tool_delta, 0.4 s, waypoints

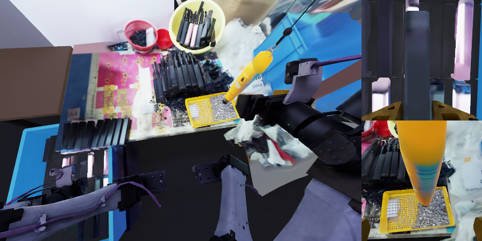R 229 262 175, -11 54 83, 99 -1 14, 93. L -414 664 -63, -9 93 36, 97 0 24, 22. Camera 565, 7 93 35, 100 -8 0

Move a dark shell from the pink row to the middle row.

R500500500 L424488482493502503489
